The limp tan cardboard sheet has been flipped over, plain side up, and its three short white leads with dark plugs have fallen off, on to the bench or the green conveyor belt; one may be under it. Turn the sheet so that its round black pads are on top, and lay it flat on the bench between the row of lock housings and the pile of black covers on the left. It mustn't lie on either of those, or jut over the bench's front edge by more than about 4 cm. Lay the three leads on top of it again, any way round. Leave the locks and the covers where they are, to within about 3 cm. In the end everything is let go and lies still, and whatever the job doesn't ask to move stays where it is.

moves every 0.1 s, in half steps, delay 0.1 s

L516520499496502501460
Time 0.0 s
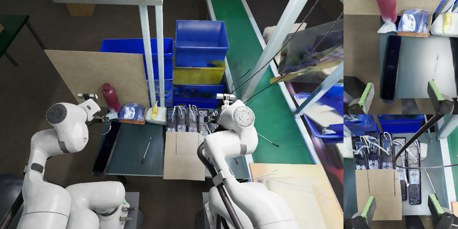C557 R561701369501588548600501497085e578659219 L409706370501589546600500499085e423657222

L532542498492504501460
L561580499484508503460
L587606501480512502466
L609628505476514502476
L619640507472514501486
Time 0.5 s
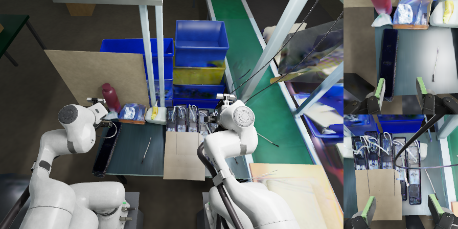C557 R561701369501588548600501497085e578659219 L415717369500592539600502494047e422655224

L623646507470514501500
L623648507470514501500
L623650509470514501500
L623652509468514502500
L623654509468514502500
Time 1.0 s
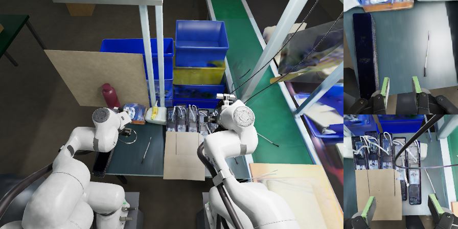C557 R561701369501588548600501497085e578659219 L436743368501597523598504483038e419643242

L625654508466514502500
L620650513467512500500
L614650514469510499500
L590644517477506498500
L568638516484502499500
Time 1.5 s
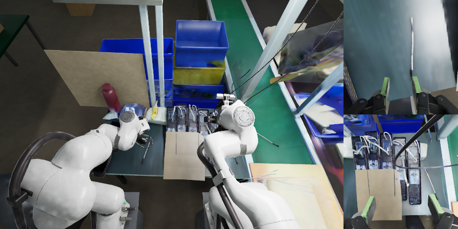C557 R561701369501588548600501497085e578659219 L455772367499600505596502472038e425633278

L543626515490500500500
L527614514494500499500
L517578515
L511544516
L505518517
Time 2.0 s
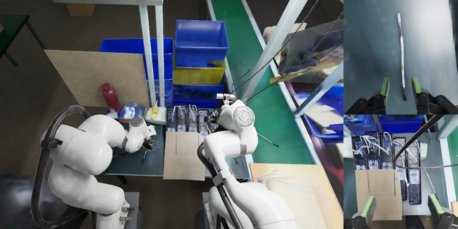C557 R561701369501588548600501497085e578659219 L460790366500600500596500471038e430635302

L503502518
L503496516
L502496514
L500498510
L499500506
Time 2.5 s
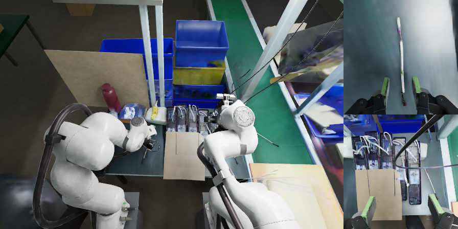C557 R561701369501588548600501497085e578659219 L461791368500600500596500471038e430636306

hold
hold
hold
hold
hold
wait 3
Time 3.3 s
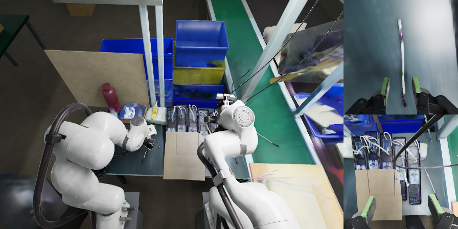C557 R561701369501588548600501497085e578659219 L461792369500600500596500472038e430636306

L502504500
L506510501
L507514503
L509518505
L511520506
L511518506
L509516505
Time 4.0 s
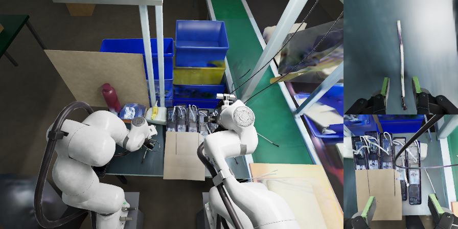C557 R561701369501588548600501497085e578659219 L461794369500600500596500472038e430637309

L509514503
L506514501
L506514501
L508512501
L508512501
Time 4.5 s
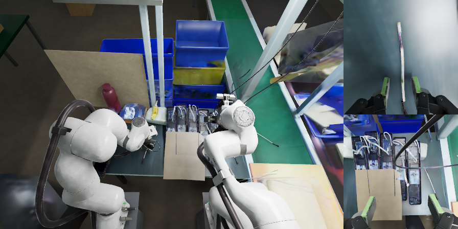C557 R561701369501588548600501497085e578659219 L461796370500600500596500472038e431638312

L510512500
L508512499
L508512499
L508512499
L508512499
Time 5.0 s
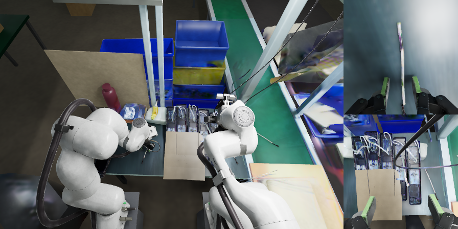C557 R561701369501588548600501497085e578659219 L461799370500600500596500472038e431640315

L508512499
L508512499
L508514501
L508514501
L508512501
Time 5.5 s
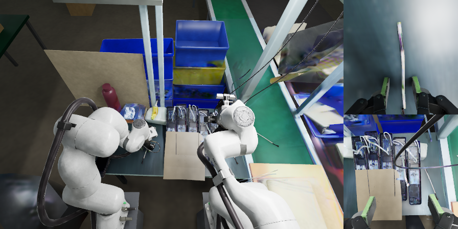C557 R561701369501588548600501497085e578659219 L461801370500600500596500472038e432641317

L510514498
L510518498
L510520498
L500500500
hold
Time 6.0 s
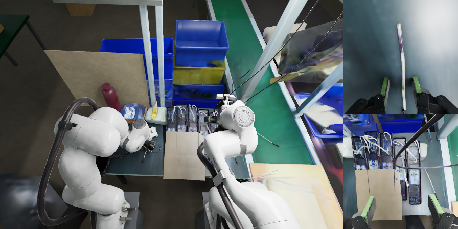C557 R561701369501588548600501497085e578659219 L461801370500600501596501471038e432641317

hold
hold
L500500500500500500462
L500500500500500500462
L500500498500500500465
L497502496498500500475
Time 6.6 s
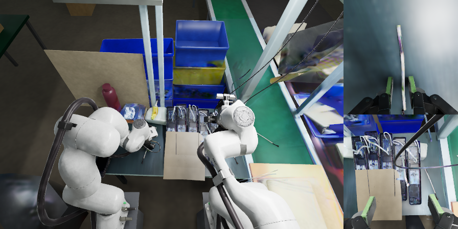C557 R561701369501588548600501497085e578659219 L462800371500600501596500471015e432641317

L499498492498500500485e499498494
L499498492498500500495
L499498492
L499498492
L499498492
L499498492
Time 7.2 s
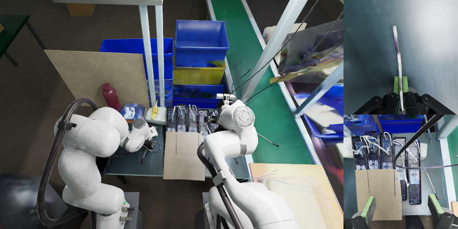C557 R561701369501588548600501497085e578659219 L461800371500600501596500472004e432641317

L499498492
L499498492
L499498492
L499474492
L499450492
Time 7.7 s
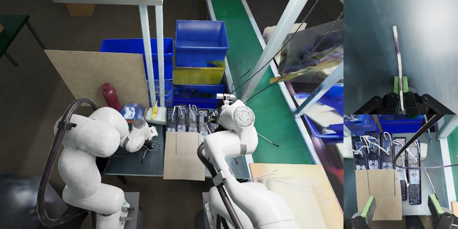C557 R561701369501588548600501497085e578659219 L462800370500600501596500472004e432640316

L497414496
L496384503
L493400505506500501497
L491428506508500501497
L490460502506500501497
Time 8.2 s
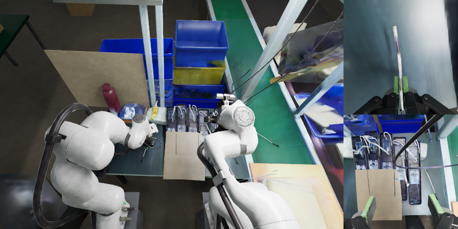C557 R561701369501588548600501497085e578659219 L462787369500600498596500471004e430636305

L492482501
L494492503
L497492507
L499492508
L499492508
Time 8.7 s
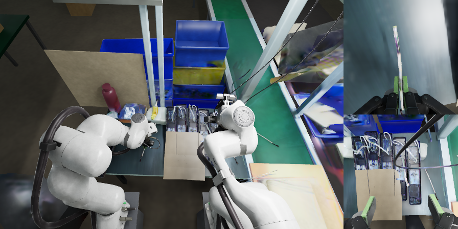C557 R561701369501588548600501497085e578659219 L461786369500600499596500471004e429634300

L501494506
L501496504
hold
hold
hold
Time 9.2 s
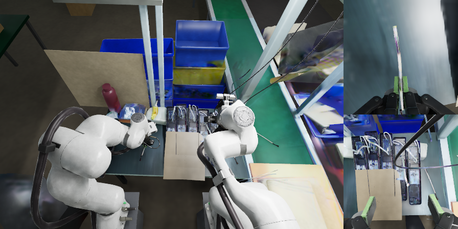C557 R561701369501588548600501497085e578659219 L461785370500600500596500471004e429634299

hold
R477516498492500503460 L478488500501498496497
R452534494487500504460 L453476500501496492497
R413562489473502511462 L413454499500492486497
R382582486464502513472 L382436497501488482497
R363596485458504514482 L359430492498486478497
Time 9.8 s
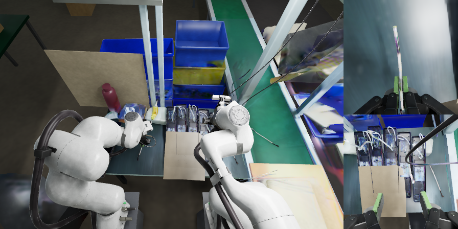C557 R554706367498590543600504498057e579656222 L455782370505600500596495474004e427633295

R356600487454504514492 L352428488497486474497
R354602489455504512500 L349438486497486470497
R354604491459504511500 L351450486494486468497
R359610492467504506500 L352468488494486467497
R361616492474504503500 L350482492492486465497
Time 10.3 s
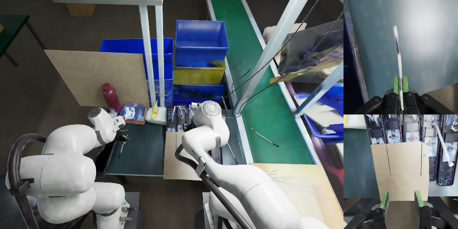C557 R530726363491598520599510495043e578643239 L425772369522598500596479484004e419632281

R366622489483504497500 L351490498492486465497
R370626486489504494500 L351496506490488465497
R373630484492504491500 L368504509489490471497
R377630483494502489500 L382510513488492476497
R395628490496502489500 L421516514489496486497
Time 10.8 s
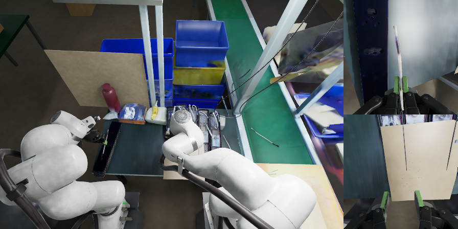C557 R505752357497599512600504494043e569634264 L397768367543590502590457493004e413632284

R408628496497502492500 L454518514490498492497
R432622504495504497500 L478516512491500495497
R451618509494504501500 L489512508491500497497
R468608512494504503500 L491508506493500497497
R475602510495504505500 L491506506493500497497
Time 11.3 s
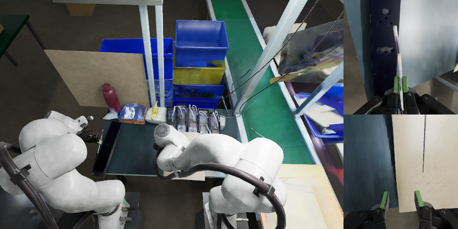C557 R495772355503599512600498494043e561633286 L393769368546589501589454495004e411633291

R479570510495504505500 L490506504494500499497
R483540507497504505500 L492508503
R486514511 L494506501
R490500514
R494494513
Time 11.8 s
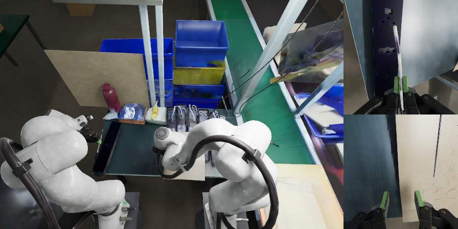C557 R493783355501600509600499493043e560636303 L391770368547588498588453496004e410633294

R496494511 L502498500
R499496508 L504496499
R501498506 L504496499
R503500504 L504496497
L502496498
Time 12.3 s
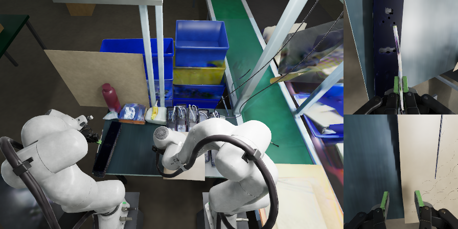C557 R492782356501599510600500492043e560637303 L391770369547588498588453496004e410633295

L502496498
L502496498
L502496498
L502496498
L502498498
L501500496
L501500496
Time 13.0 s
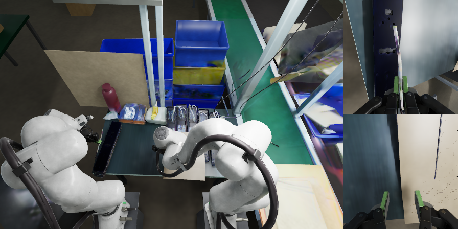C557 R493782357501599511600500492043e560637304 L391770369547588499588453496004e410633294

L501502496
L501502496
L499502496
hold
hold
hold
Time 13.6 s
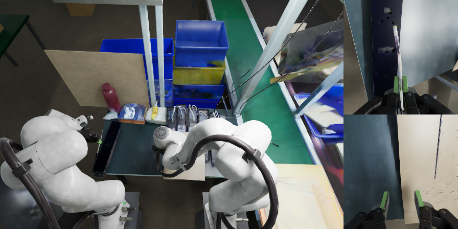C557 R493782357501599511600500492043e560637304 L392770368547588498588453496004e410633294

hold
R500506500
R500512500
R500514500
R500518500
R498520500498498500500
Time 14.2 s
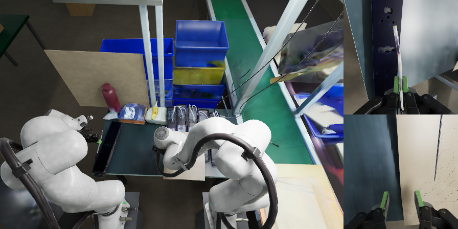C557 R493783357501599511600500493043e560637305 L392770368547588498588453496004e410633294

R496516501
R494516501
R492516501
R492512501
R490514502
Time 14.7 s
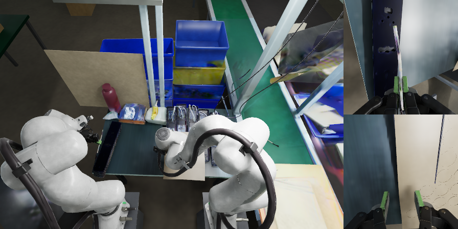C557 R494787357501599510600500494044e560638308 L392770368547588498588453496004e410633294

R490516504
R489514506
R489512504
R489512504
R489510504
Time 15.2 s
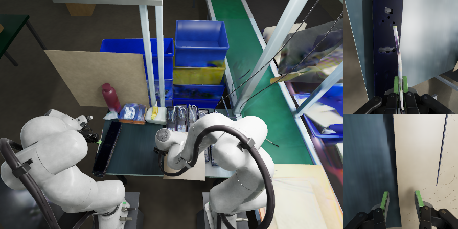C557 R494789357501599510600500494044e559639311 L392770368546589498588454496004e410633294

R490512504
R490512504
R490512504
R489512504
R489512504
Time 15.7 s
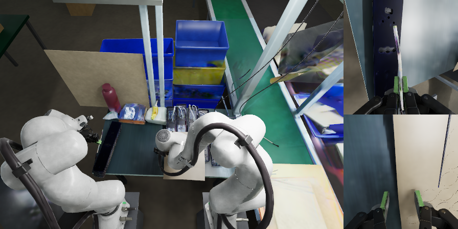C557 R494792357501599510600500494044e559641314 L392770368546589498588454496004e410633294

R489512504
R490512504
R491512506
R491512506
R491512506
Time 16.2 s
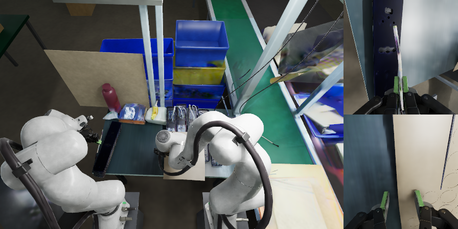C557 R494794357501600510600500494044e558642316 L392770368546589498588454496004e410633294

R489512506
R489512504
R490512504
R490514504
R500500500
